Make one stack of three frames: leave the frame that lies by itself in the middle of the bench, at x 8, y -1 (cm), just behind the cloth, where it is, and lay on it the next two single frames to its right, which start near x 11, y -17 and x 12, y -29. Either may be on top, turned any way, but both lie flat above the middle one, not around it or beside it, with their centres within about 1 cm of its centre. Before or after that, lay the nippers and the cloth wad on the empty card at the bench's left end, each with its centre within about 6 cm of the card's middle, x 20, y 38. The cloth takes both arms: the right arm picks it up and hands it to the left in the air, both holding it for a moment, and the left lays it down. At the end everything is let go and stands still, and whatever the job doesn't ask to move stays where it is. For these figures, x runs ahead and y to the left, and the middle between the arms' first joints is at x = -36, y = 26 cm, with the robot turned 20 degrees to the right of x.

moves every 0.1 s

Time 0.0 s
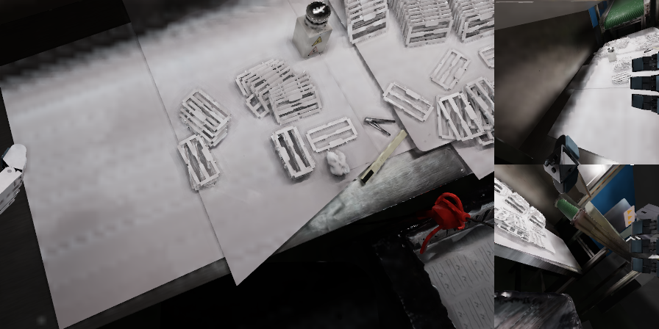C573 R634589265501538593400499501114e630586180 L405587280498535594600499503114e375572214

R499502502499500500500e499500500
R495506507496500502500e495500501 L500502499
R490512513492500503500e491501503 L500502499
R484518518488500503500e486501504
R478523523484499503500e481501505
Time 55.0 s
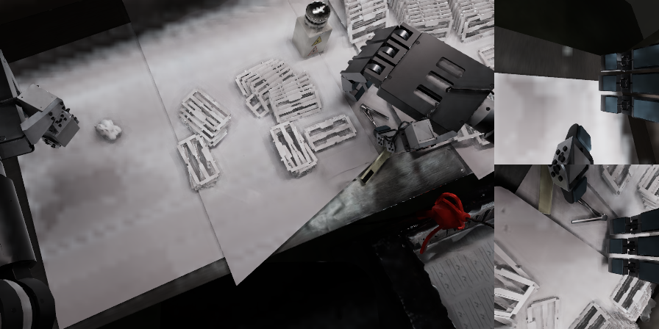C573 R561632314513599511520508402064e654571227 L424607298483598491410488542043e389574216

hold
R500500500
R500499500
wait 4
R500501500500499500489
R500502499500499500489
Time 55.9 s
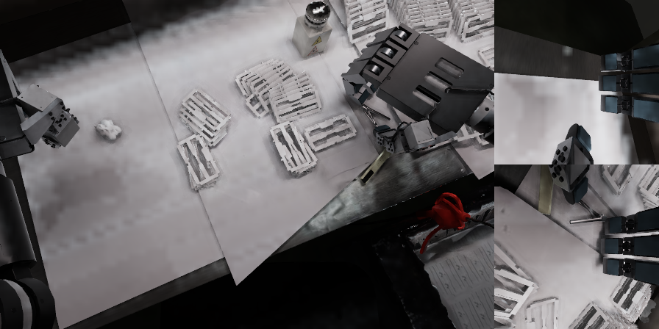C573 R561633314514598511521508403052e654571227 L424607298483598491410488542043e389574216

R500501500500500500495
R500501500500500500492
hold
hold
hold
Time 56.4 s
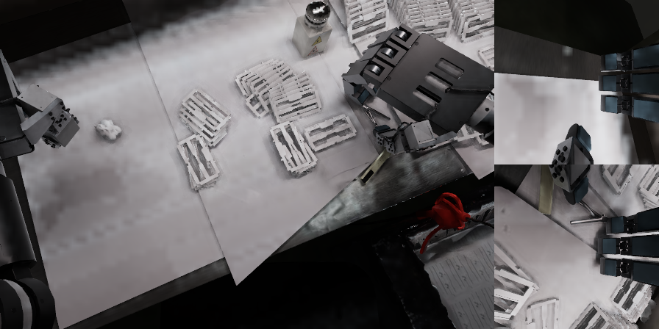C573 R561633314513599511521508403045e654571227 L424607298483598491410488542043e389574216

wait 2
R500494500
R500488500
R501486500
R500485501
R501485501
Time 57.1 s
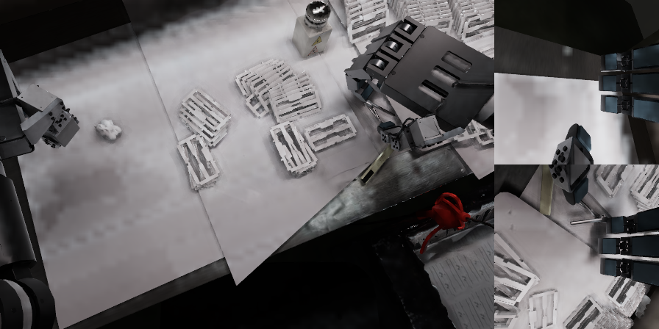C573 R561628314515598511521508403045e657569228 L424607298483598491410488542043e389574216

R501492500
R501498501
hold
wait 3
R483496497500499501500e492503502
R444486487501497503500e473508508
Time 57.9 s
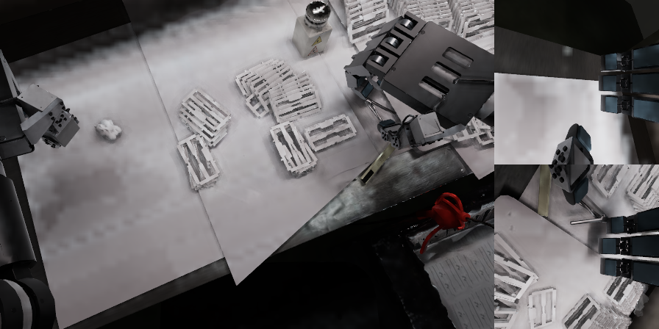C573 R557626313515598511521508403045e655569229 L424607298483598491410488542043e389574216

R406474476502495504500e453512513
R385461462502492506500e441511514
R398459461504493504500e444508510
R433470471502495503500e461504505
R472488485499498503500e484502501
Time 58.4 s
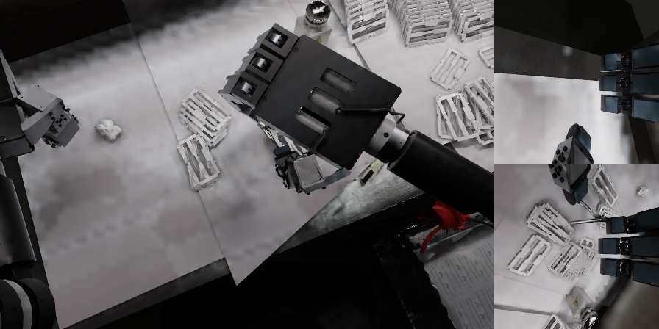C573 R511609295504599516532514406045e632573234 L424607298483598491410488542043e389574216

R494499496
hold
hold
hold
R494503498500499499500e495500501
R479511491500498499500e480503498
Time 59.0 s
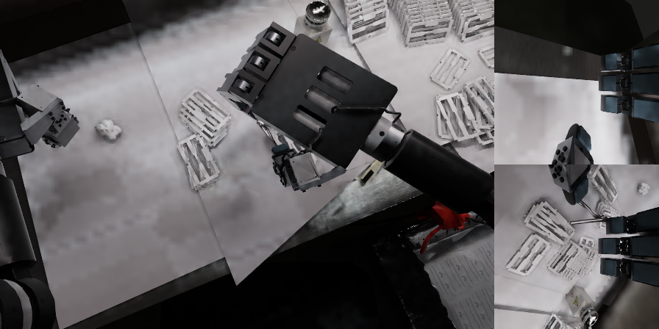C573 R510611296506598516531514406045e628574233 L424607298483598491410488542043e389574216

R458520480499496499500e461507491
R442527466499494497500e447508485
R433529452497493497500e439506478
R431528442497492497500e438503472
R438524440499492497500e443500469
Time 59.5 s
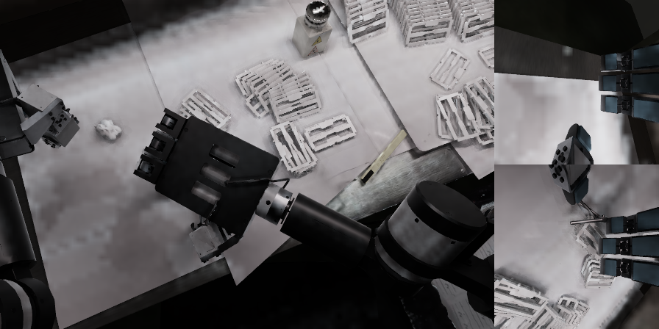C573 R480625274510598515542509410045e604576223 L424607298483598491410488542043e389574216

R451518446500493497500e456498472
R470509463499495499500e474497484
R487502484e490498495
R497499497
hold
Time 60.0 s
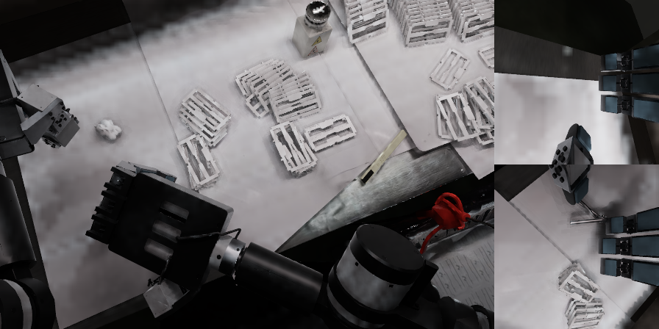C573 R470629260510598514548508413045e592575216 L424607298483598491410488542043e389574216

hold
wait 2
R500506500
R499511500
R500509500
R499502498499500500517
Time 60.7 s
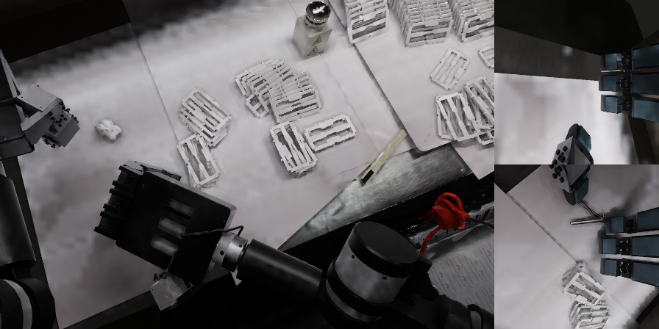C573 R470632262511598514547507412051e591575214 L424607298483598491410488542043e389574216

R500499499500500500517
hold
hold
R500494500
R500488500
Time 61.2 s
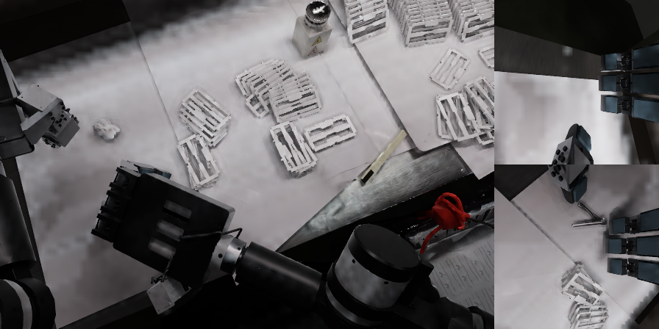C573 R470630261511598514548507412061e592575215 L424607298483598491410488542043e389574216

R500486501
R501491502
R501491501500500500466
R500488500500500500466
R500486501500500500506
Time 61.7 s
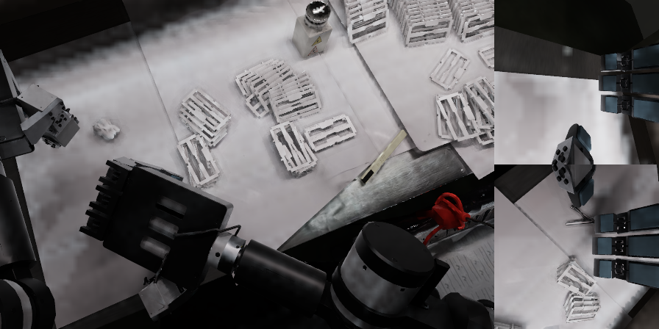C573 R470624261511598514548507412027e594575219 L424607298483598491410488542043e389574216

R500486500
R501491501
R501496501
hold
hold
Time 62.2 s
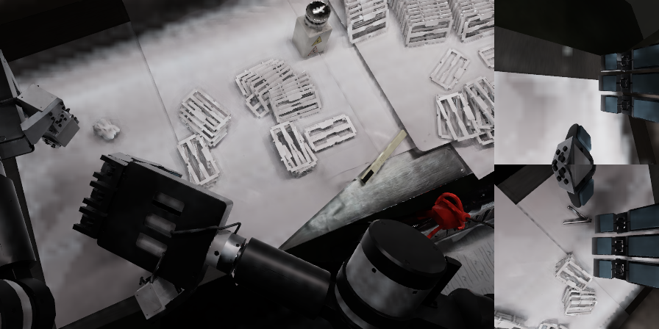C573 R470621261511598514548507412027e596574222 L424607298483598491410488542043e389574216

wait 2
R506501507500503499500e502501499
R523502526497510498500e509504499
R546503551495519498500e519506500
R569503569493527498500e527507501
R589501580495532497500e531508501
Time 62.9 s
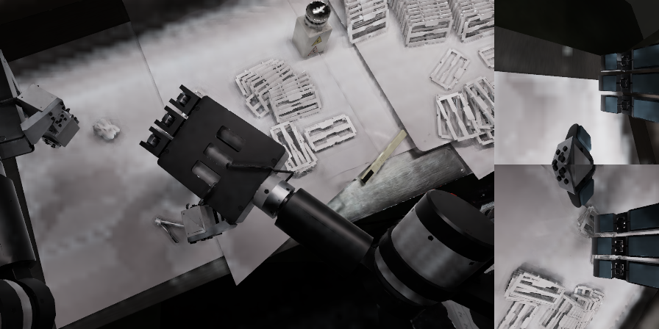C573 R491621285516599502518499402027e604577223 L424607298483598491410488542043e389574216

R600497578495534498500e532507500
R599493568497532499500e530505499
R585492552498527500500e525503499
R555493530500517500500e515502499
R522497511500506500500e507501499
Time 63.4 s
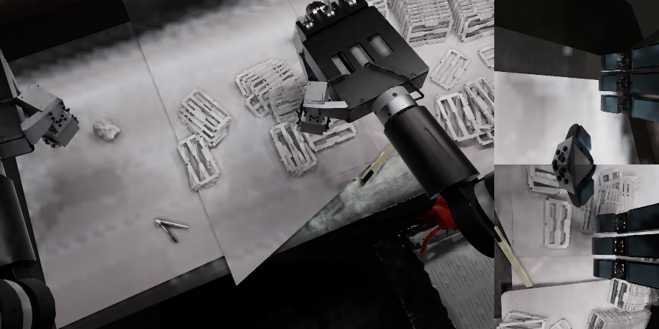C573 R531618313515598490472495404027e616579223 L424607298483598491410488542043e389574216

R503500502
hold
hold
hold
R520506509500505500500e506501498
R571518532500517500500e521503496
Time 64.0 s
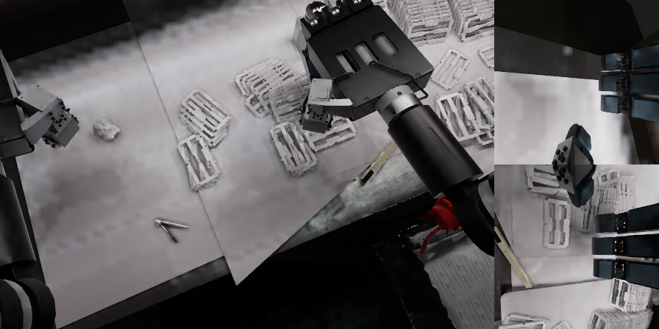C573 R536619316512599489468494406027e619579222 L424607298483598491410488542043e389574216

R629527551501528498500e537503494
R594519534501519497500e527501496
R601512528502519497500e528500495
R625508530504524498500e534499493
R613504524504521496500e530498495
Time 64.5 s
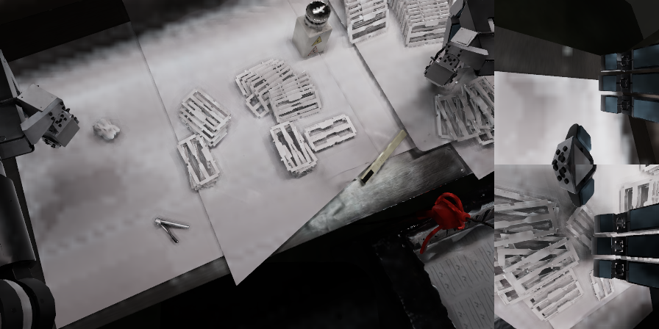C573 R598628336512599488430499428027e634579220 L424607298483598491410488542043e389574216

R549500509503508498500e514499497
R507500501
hold
hold
hold
L501502499e501501498
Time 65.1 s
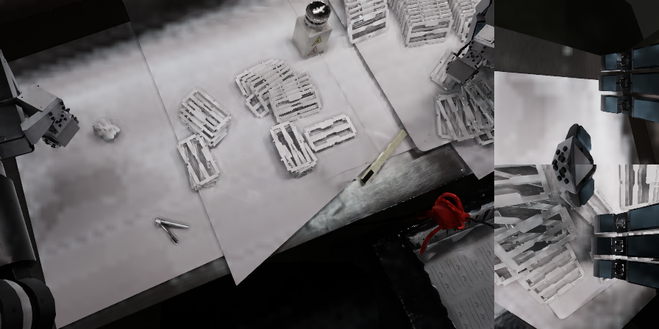C573 R604628338512599489428501431027e637579219 L424607298483598491410488542043e390574215

L503507497501500502500e505504494
L507514492502500504500e512508489
L512520487503501506500e518512483
L518523482503503507500e523514477
L525523477504505509500e526514473
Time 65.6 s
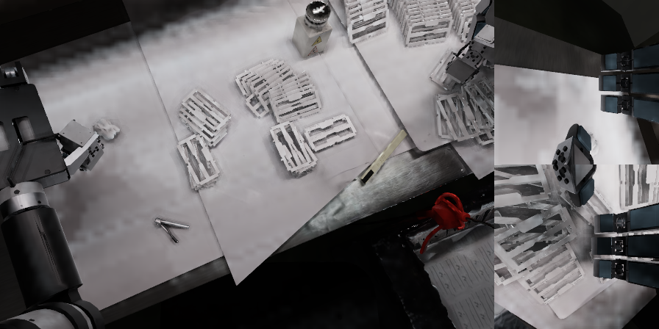C573 R604628338512599489428501431027e637579219 L429616292473596495413477543043e397579207

L532522472505507510500e530513470
L540519468505509510500e531511467
L546515464505511509500e531509465
L551510462506513508500e530506465
L552506462506514508500e527503468
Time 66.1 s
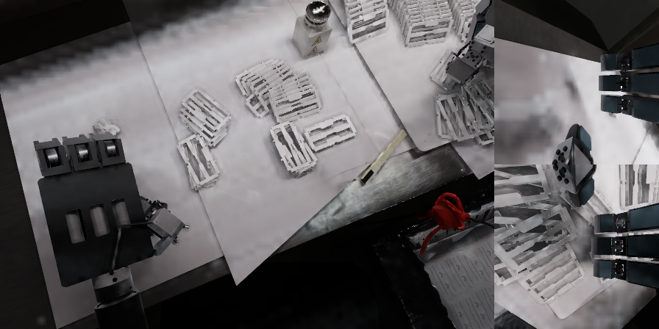C573 R604628338512599489428501431027e637579219 L452624275457590512428458555043e413583191

L550503464505514506500e524501471
L545501468504512504500e520499475
L535499475503509503500e515499482
L521499484502506502500e508499489
L508500494e502500496
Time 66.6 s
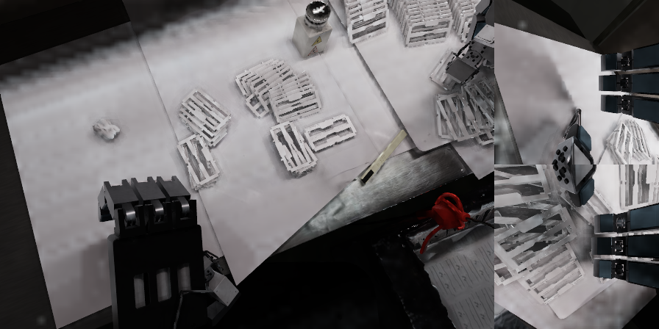C573 R604628338512599489428501431027e637579219 L470624263454586524441451563043e421583182

L502500499
hold
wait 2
L496502503
L492504507
L491505509
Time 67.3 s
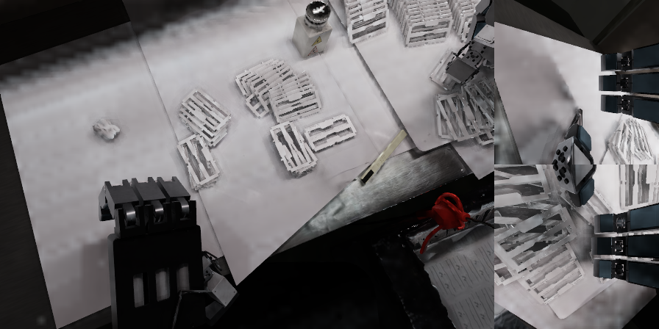C573 R604628338512599489428501431027e637579219 L469625264455586525441451564043e421583182

L490506509
L491504507
L496506503
L499510501
R498503499 L499508500
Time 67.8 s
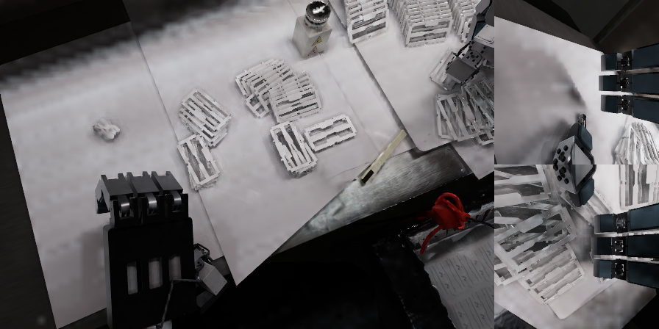C573 R604628338512599489428501431027e637579219 L466629267455586525442450564043e419583184

R495506498 L500504500
R496507498 L495502504
R499507499 L491501508
R501506500 L490500509
R500505500 L490501508
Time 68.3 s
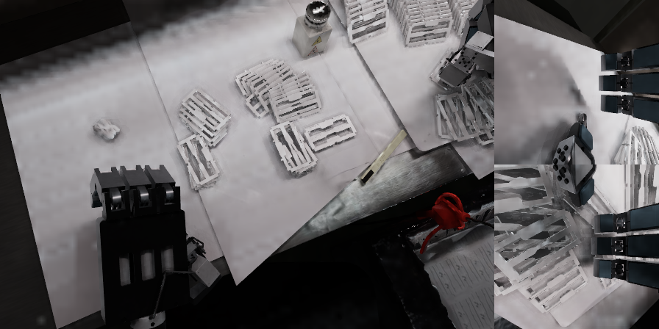C573 R603631337512599490428501430027e636580219 L463629269456586525441451564043e417584185

R500504500 L489501508
R500503500 L489501509
L488500509
R500502500 L489500509
R498502502 L489501509
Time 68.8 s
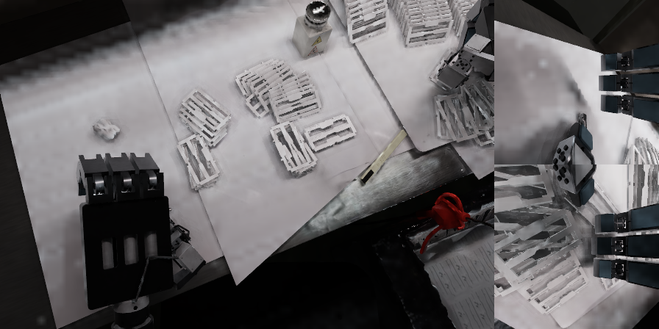C573 R603632337512599490428501430027e635580219 L458629274456586525441451564043e412584188

R497501503 L490501509
R496501503 L489500509
R496501503 L489500508
R492500501 L489501509
R488500499 L489501509
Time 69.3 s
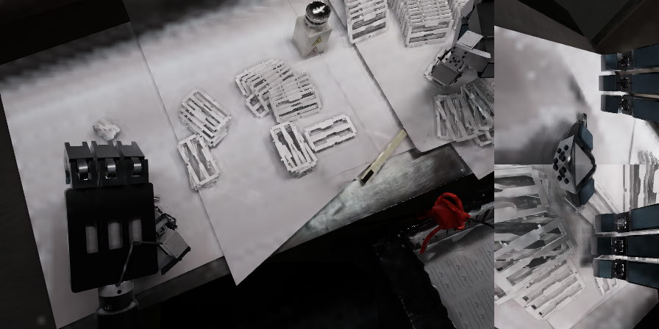C573 R599632339512599490428502430027e632579220 L452629279456586525441451564043e407583190

R486500498 L489500509
R486500497 L490500508
R486500497 L490501509
R487500496 L489501509
R487500496 L488500509
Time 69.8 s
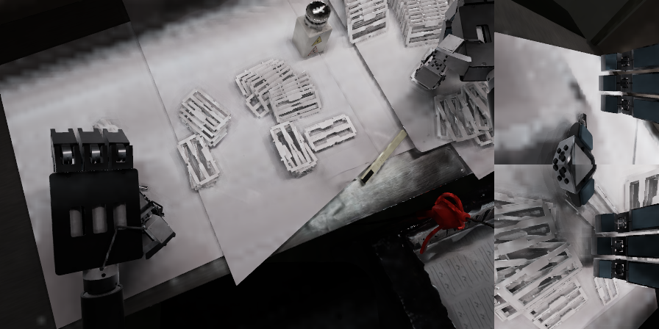C573 R592632337512599490429501430027e628580220 L447629283456586525441451564043e403583193

R487501496 L489500508
R487500495 L490501509
R487500493 L489501509
R488501493 L488500509
R488501493 L490500509
